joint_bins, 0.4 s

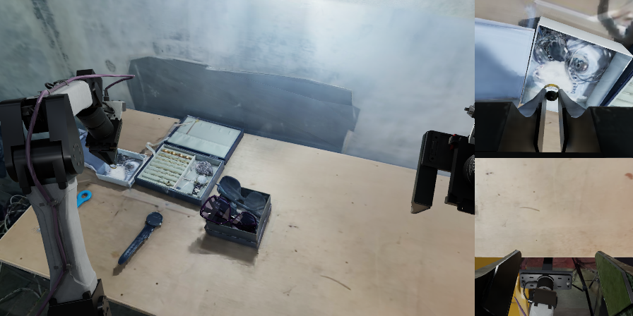R joints -11 85 109 -86 -6 -10, 278 -272 317, 48 2 -88, 2 -100 -1, 87. L joints 31 126 102 -50 4 14, 394 461 52, 27 7 -96, 28 -96 0, 13. Camera -85 -79 717, 65 24 -72, 34 -94 0

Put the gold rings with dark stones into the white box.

128 128 128 128 128 128 255 128 130 124 133 129 129 0
